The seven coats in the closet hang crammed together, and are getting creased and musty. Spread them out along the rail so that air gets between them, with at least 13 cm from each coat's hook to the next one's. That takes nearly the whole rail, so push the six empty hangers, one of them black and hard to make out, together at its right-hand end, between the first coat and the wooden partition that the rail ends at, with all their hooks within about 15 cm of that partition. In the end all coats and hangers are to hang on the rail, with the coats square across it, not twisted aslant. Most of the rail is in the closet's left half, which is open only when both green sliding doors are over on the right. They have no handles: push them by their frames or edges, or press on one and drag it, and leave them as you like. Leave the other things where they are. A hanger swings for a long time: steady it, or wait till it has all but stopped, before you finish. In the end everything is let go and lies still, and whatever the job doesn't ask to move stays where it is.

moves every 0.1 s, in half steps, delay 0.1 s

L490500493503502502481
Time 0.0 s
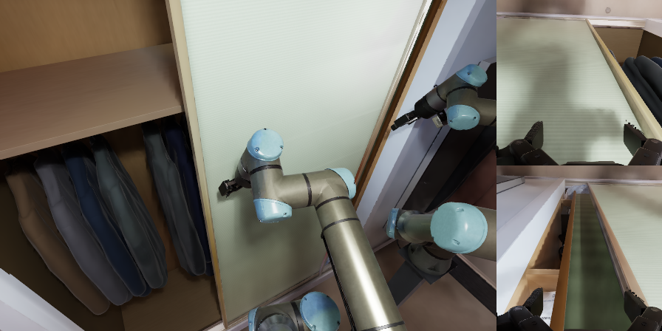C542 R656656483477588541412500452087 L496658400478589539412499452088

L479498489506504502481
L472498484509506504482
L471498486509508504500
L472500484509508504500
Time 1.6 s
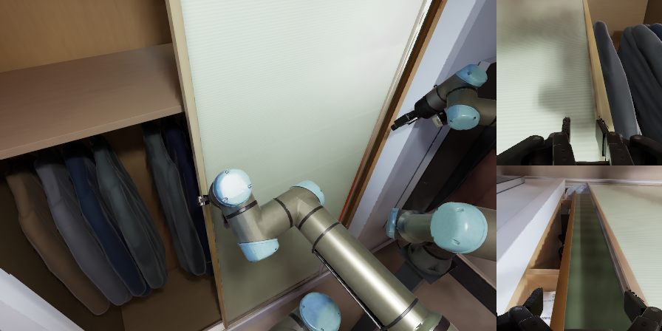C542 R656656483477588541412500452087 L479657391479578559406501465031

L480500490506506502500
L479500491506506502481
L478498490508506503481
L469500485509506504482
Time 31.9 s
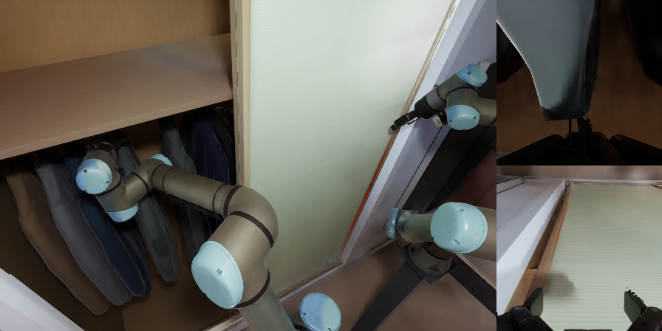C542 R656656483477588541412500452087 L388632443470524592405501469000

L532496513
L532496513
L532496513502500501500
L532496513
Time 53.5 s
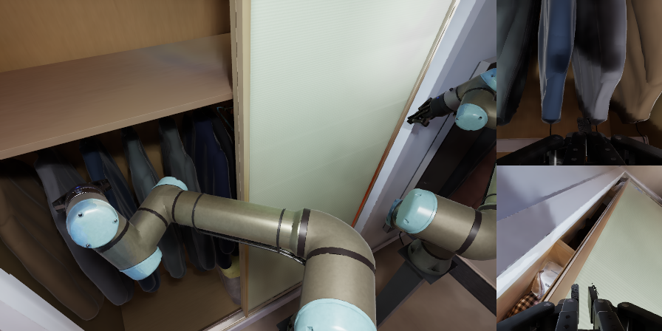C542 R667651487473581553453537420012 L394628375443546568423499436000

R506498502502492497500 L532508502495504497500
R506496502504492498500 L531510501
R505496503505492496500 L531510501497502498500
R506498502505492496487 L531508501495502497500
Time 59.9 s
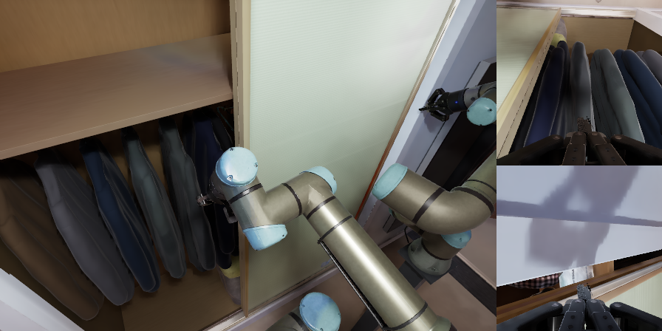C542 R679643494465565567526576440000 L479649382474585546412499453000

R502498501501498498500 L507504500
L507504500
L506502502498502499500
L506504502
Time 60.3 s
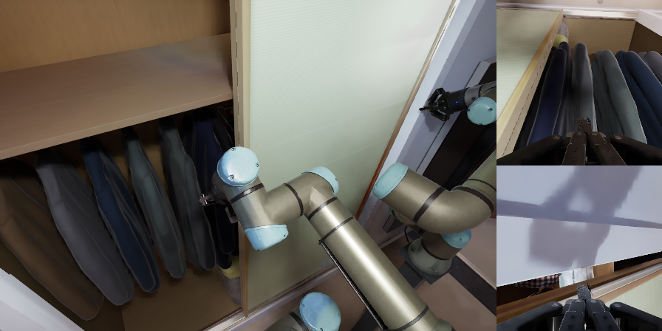C542 R679643494465565567528576441000 L480650383475585546412500453000

R502500501503498499500 L504504500
L506502502
L504502500
R500500500 L506502502498500499500
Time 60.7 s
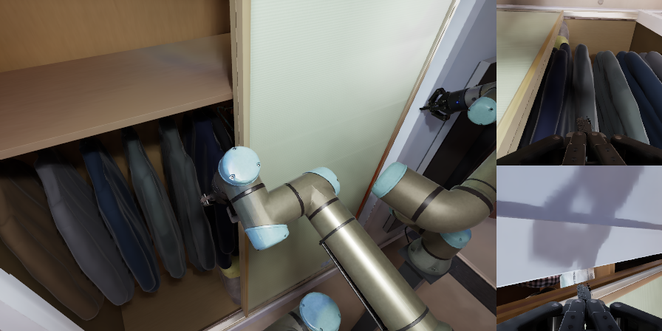C542 R680643495465564568528577442000 L481650383476586545412500453000

R500500500501498498500 L504504500
R499498502 L507504500
L504502500
R501498503501498498500 L506504502498500499500
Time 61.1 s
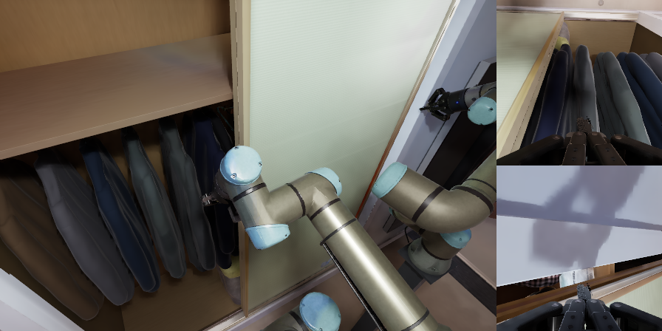C542 R679643495464564568529576442000 L482650383476586545411500453000

L504504500
L503502499
hold
hold
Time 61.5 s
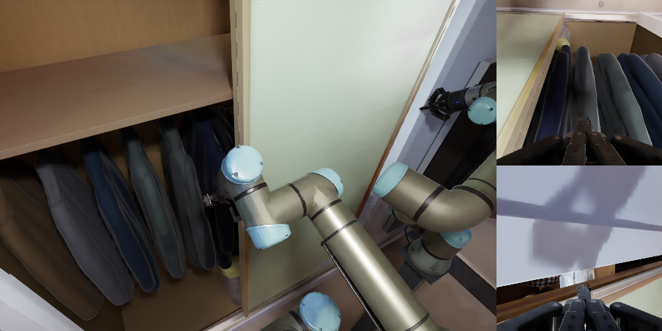C542 R680642495464564568530577443000 L483650383476586545411500453000

hold
R493500510508500503500
R489500521513500506500
R484500528518500509500
R484498528515500510500
R484500528515500510500
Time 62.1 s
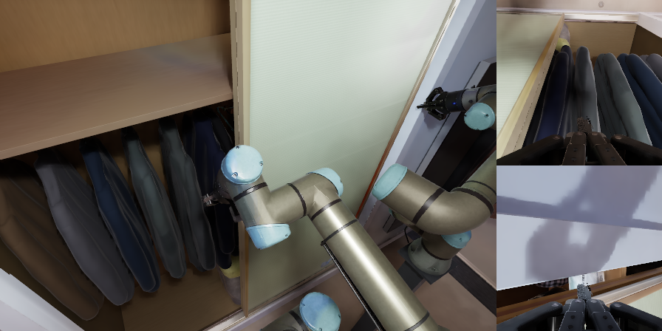C542 R678642499462557573527582449000 L483650383477586544412500453000

R483500530516500508500
R483502530518500509500
R485500526516500508500
R485500524513500509500
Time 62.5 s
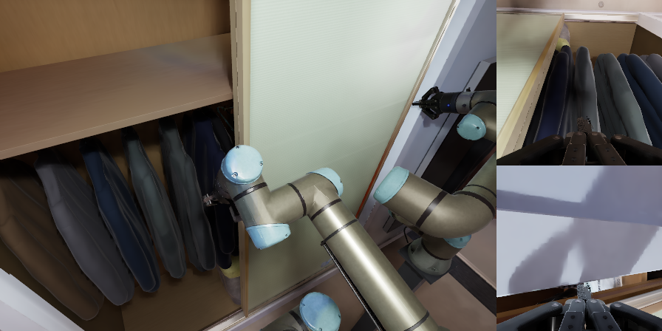C542 R675642504459547578522588459000 L483650383477586544412500453000

R485500526513500509500
R483502530515500510500
R489502521512500508500
R490502520510500507500
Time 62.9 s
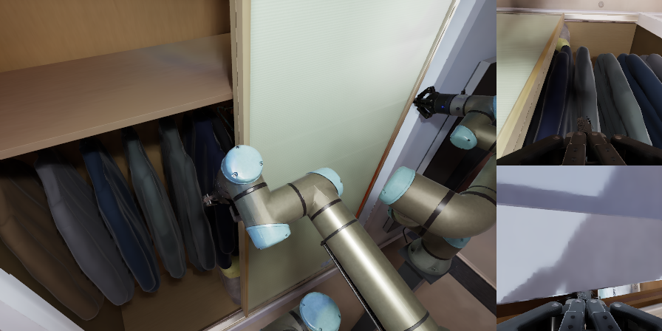C542 R672641509457537582517593467000 L483650383477586544411500453000

R489502521510500507500
R488502523510500507500
R482502510507500504500
R477502499
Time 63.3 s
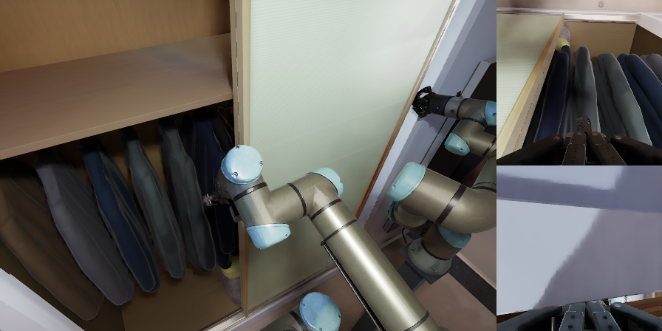C542 R670641513456530585514595473000 L483650383477586544411500453000

R470504490
R471502486
R470502483498500499500
R500500500
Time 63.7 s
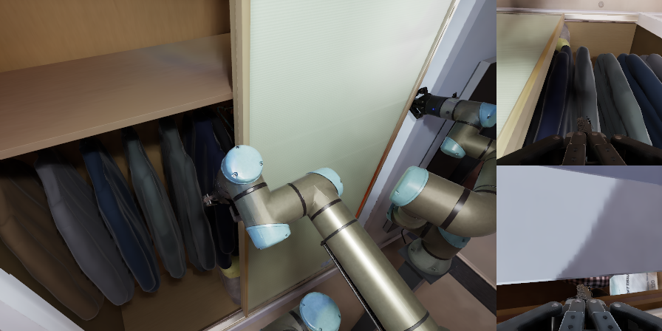C542 R666641512456530585514596474000 L483650383477586544411500453000

R500500500
R520498513
R512498508
R509502504
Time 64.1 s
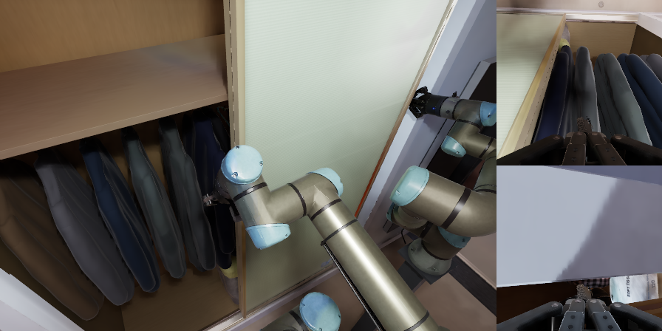C542 R667641512456530585514595474000 L483650383477586544411500453000

hold
hold
hold
hold
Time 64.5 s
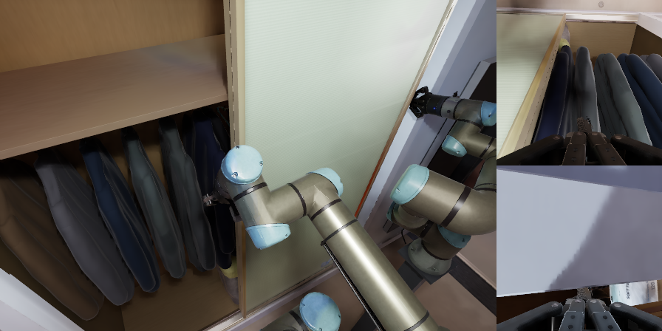C542 R667641512456530585514595473000 L483650383477586544411500453000

R492500495
R482500488
R480502487
R485502490
R487500494
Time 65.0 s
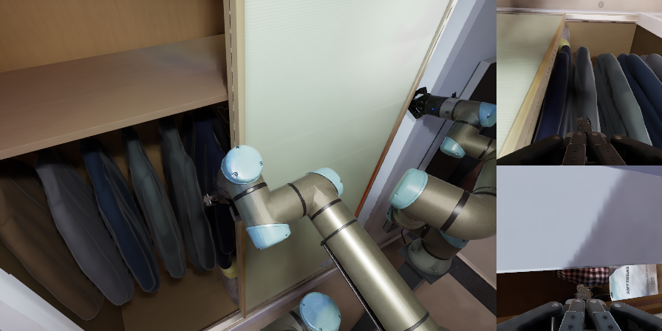C542 R665641511456530585514595473000 L483650383477586544411500453000

R487500494
R484500492
R482502491
R473500487
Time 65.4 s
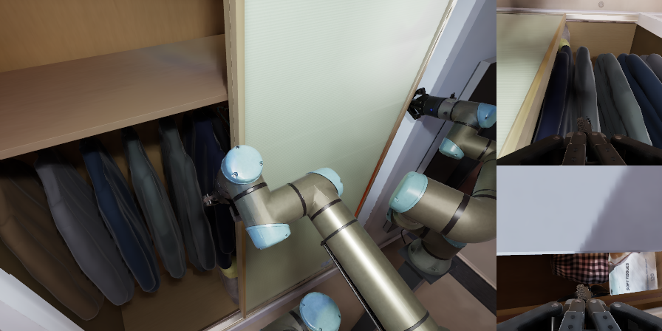C542 R663641509456530585514595473000 L483650383477586544411500453000

R469500485
R471500486
R471500486499500502500
R471500486498502503500
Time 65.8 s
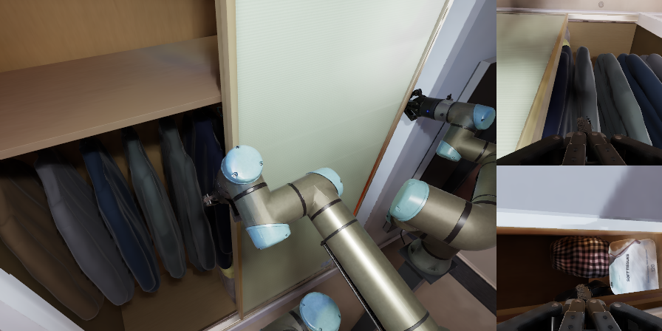C542 R658641507456530585514595473000 L483650383477586544411500453000

R466500483495500504500
R468500484495500504500
R469500485495500504500
R469498485497500505500
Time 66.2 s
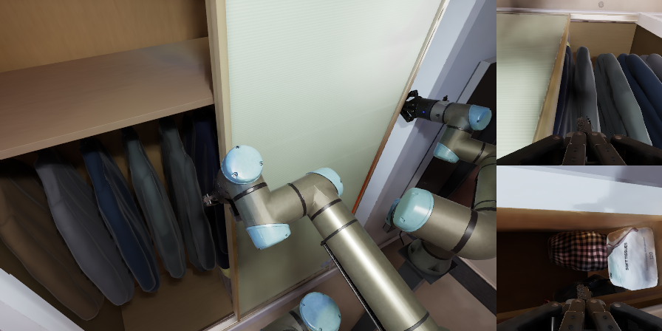C542 R653642505457532584512595470000 L483650383477586544411500453000

R466498483497498505500
R467498481497496505500
R467500481495496504500
R477500488
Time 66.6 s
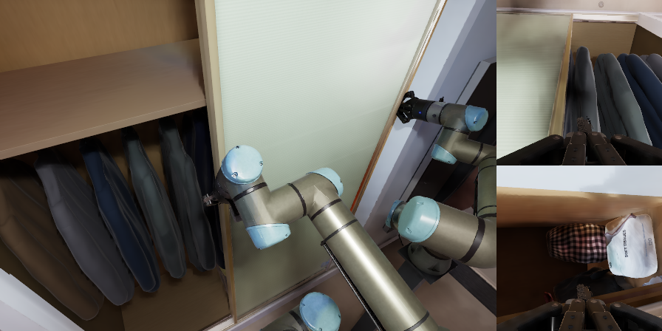C542 R648641502455533583509594468000 L483650383477586544411500453000

R476500489
R476498489498498503500
R468498484495498504500
R463498481494496506500
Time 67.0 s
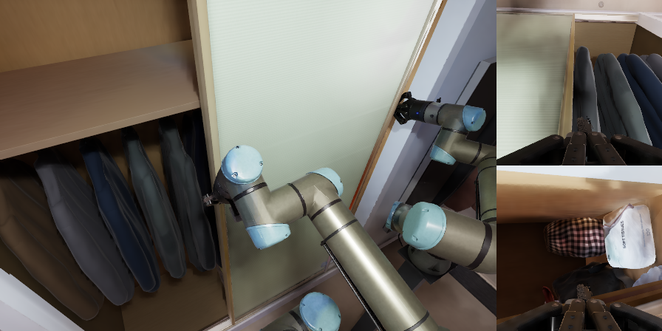C542 R644642500454534582508594466000 L483650383477586544411500453000

R467498481495496504500
R469498482497496505500
R469498482495498504500
R466498483495498504500
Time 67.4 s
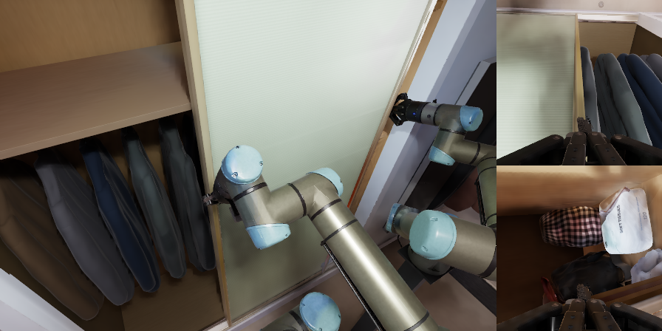C542 R639642497452535580506593463000 L483650383477586544411500453000

R466498483495498504500
R468498484496496502500
R466498483495496504500
R466498483495496504500
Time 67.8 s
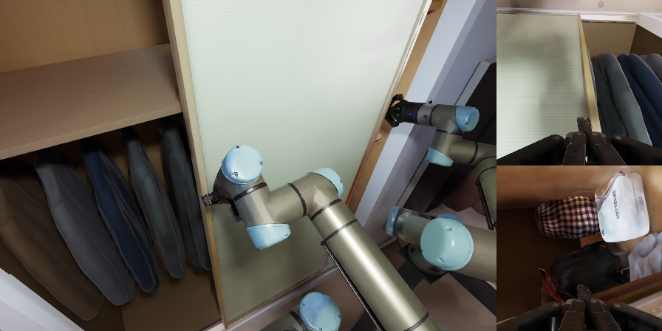C542 R633642494450537579505592460000 L483650383477586544411500453000

R472498484497498505500
R474498485495498504500
R474500485494498506500
R466500483491498506500
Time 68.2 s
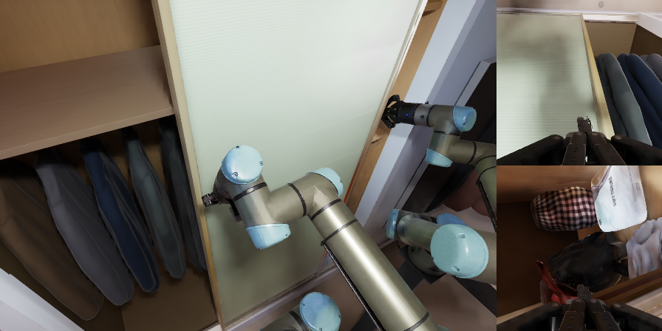C542 R629642492449538577503590457000 L483650383477586544411500453000

R464500482492498509500
R468498484493498507500
R468498484493498507500
R474498485494498506500
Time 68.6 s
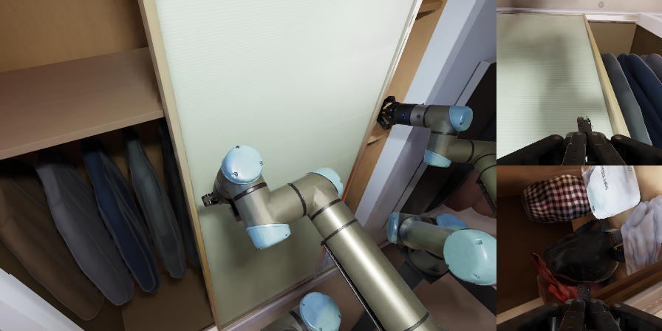C542 R623642489446539575499588453000 L483650383477586544411500453000

R472498484493498507500
R474498485493500507500
R466498483491498506500
R466498483491498506500
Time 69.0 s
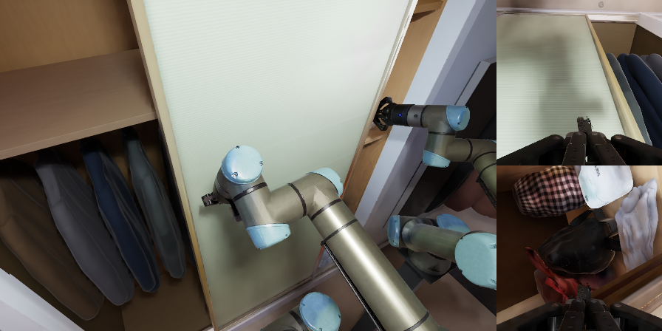C542 R619642486445541573495586448000 L483650383477586544411500453000

R468498484493498507500
R468500484492498509500
R472498484494498506500
R472500484492498505500
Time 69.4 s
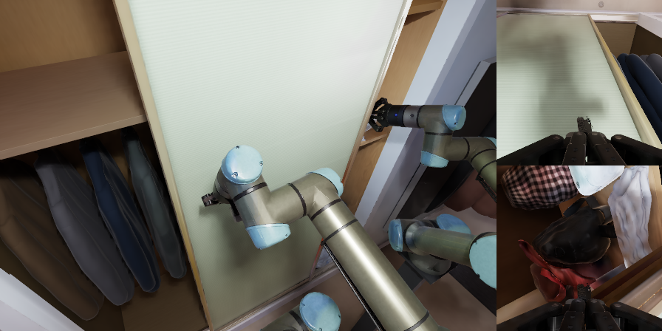C542 R613642483442542570492583444000 L483650383477586544411500453000

R472500484492500505500
R466500483490498508500
R466498483490498508500
R468498484491498506500
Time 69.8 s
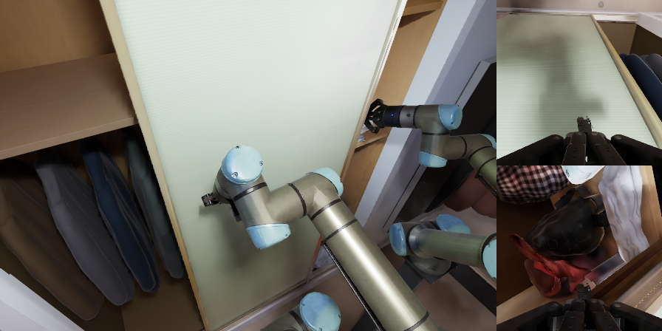C542 R608642481441544568489579440000 L483650383477586544411500453000

R469498482491498506500
R472498484494498506500
R474498485494500506500
R472500484494500506500
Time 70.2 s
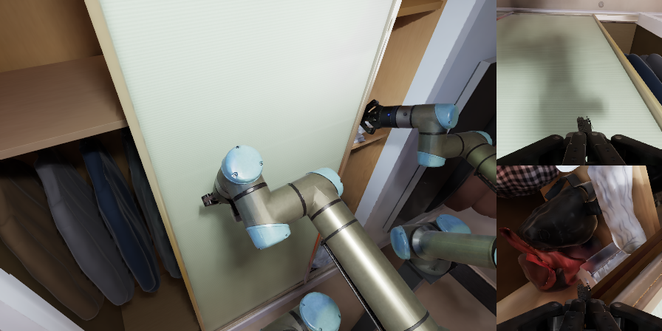C542 R603642478439545565487576436000 L483650383477586544411500453000

R467500481493498507500
R467498481492498509500
R468498484492498509500
R468498484491498506500
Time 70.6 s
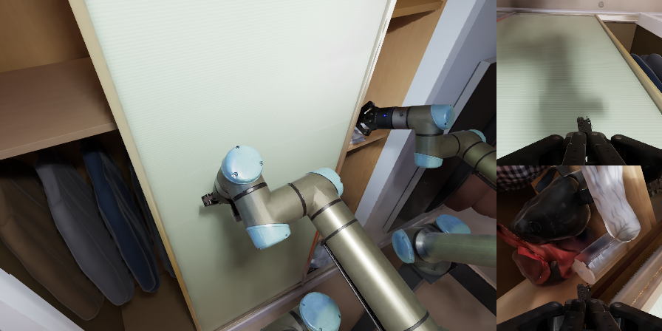C542 R598642475437545563484572432000 L483650383477586544411500453000

R474498485494498506500
R472498484494500506500
R472498484493500507500
R466500483491498506500
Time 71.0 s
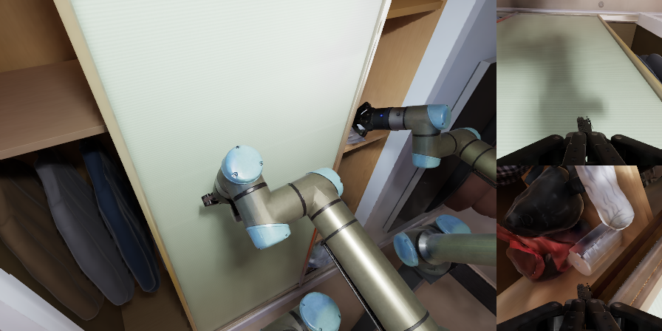C542 R594642473435545562481569430000 L483650383477586544411500453000

R500500500500500500500
R500500500
R532500513505500496500
R526500512
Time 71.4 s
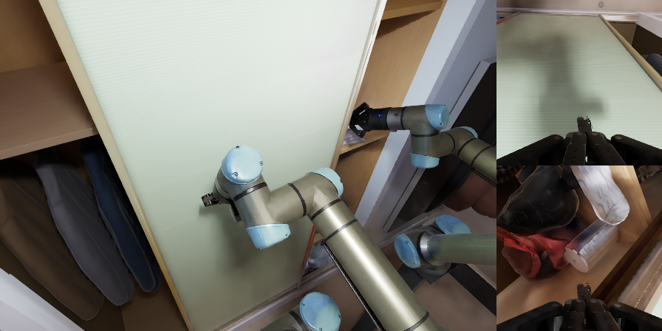C542 R594642473435546561481568429000 L483650383477586544411500453000

R505502503
hold
hold
hold
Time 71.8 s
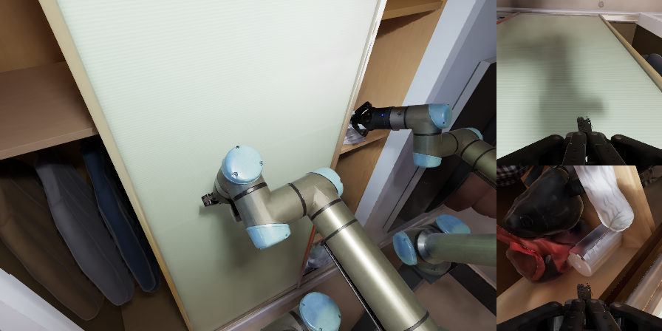C542 R595642474435546561481568429000 L483650383477586544411500453000

hold
R500500500500484500500
R499500497499468502500
R501498498467494526500
R500496500434532550500
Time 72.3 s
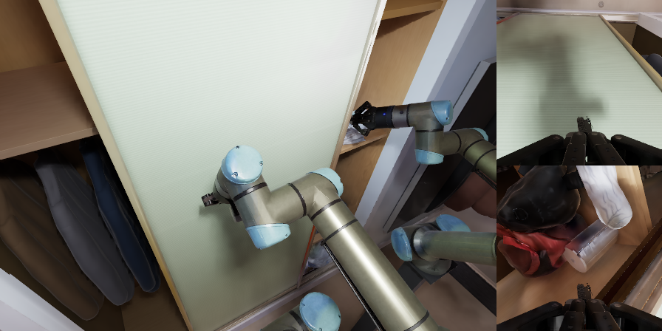C542 R595642474428546553488566426000 L483650383477586544411500453000

R500498500409558563500
R500500500411556564500
R490500493437536542500
R482500491465518525500
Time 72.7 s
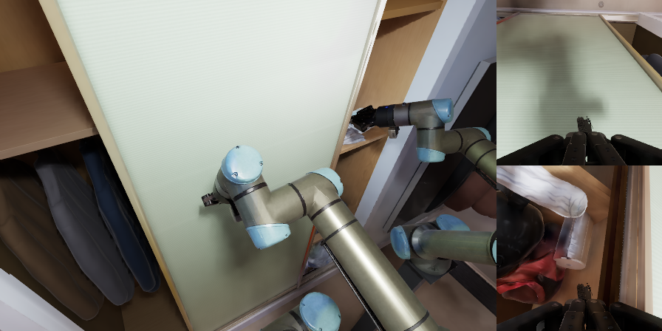C542 R595642473427546551448511415000 L483650383477586544411500453000

R479498491491502506500
R485500493
R487500494
R489498495
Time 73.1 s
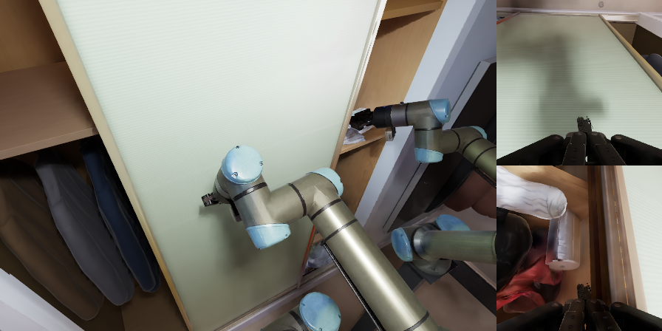C542 R592642472426546550444500417000 L483650383477586544411500453000

R485500493
R485498493
R479498489
R475498486
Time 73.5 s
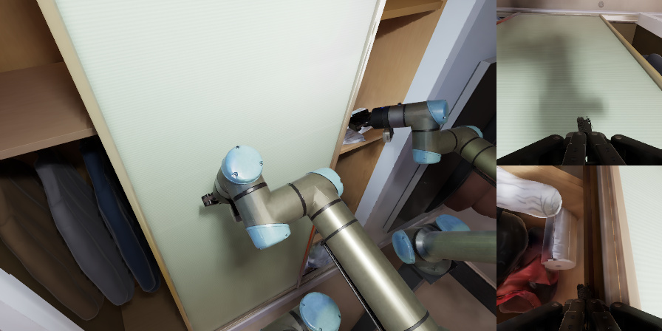C542 R590642471427546550444500417000 L483650383477586544411500453000

R469498482
R500500500
R500500500
R529500514
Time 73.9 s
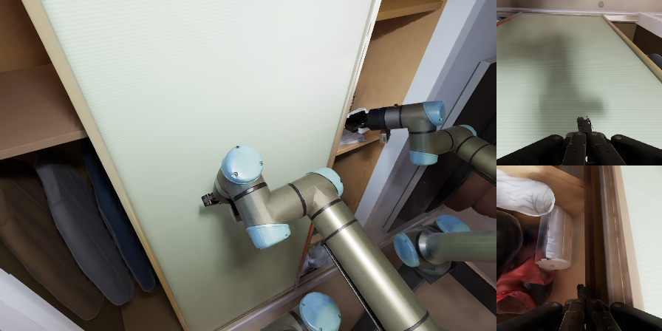C542 R587642470427546550443500418000 L483650383477586544411500453000

R518500509
R507500504
hold
hold
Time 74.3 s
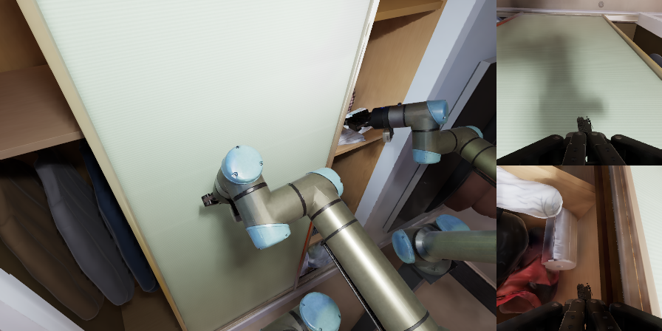C542 R590642471426546550444500417000 L483650383477586544411500453000

hold
R505500489500510500500
R510500478500518500500
R511498469500524500500
R509498475501518498500
R503498473500518500500
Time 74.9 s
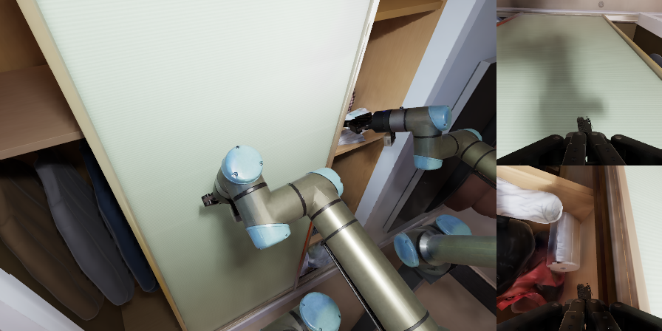C542 R592642468432546557435500424000 L483650383477586544411500453000

R501500472500520500500
R498500466500522500500
R499500476500516500500
R494500484500508500500
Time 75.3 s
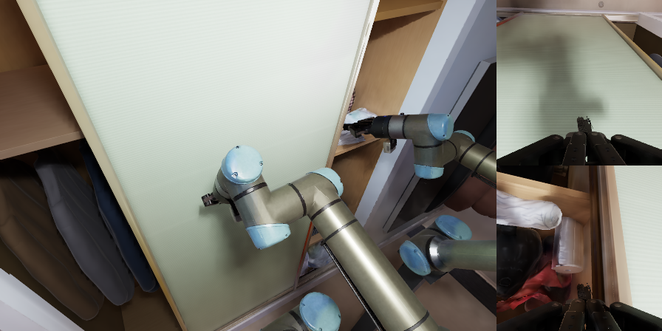C542 R592642462440546565426500432000 L483650383477586544411500453000

R487498491
R482498491
R484498492
R482498491
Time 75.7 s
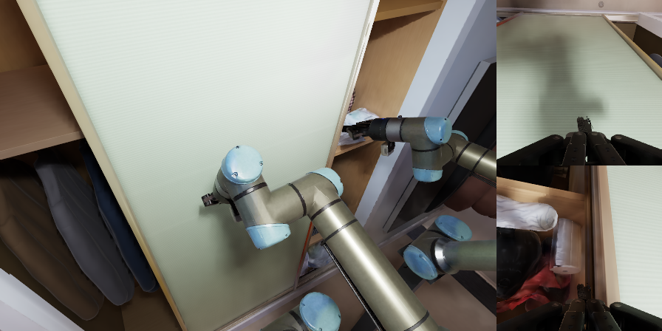C542 R590643460442546567425500434000 L483650383477586544411500453000

R477498488
R472498484
R469498482
R469498482
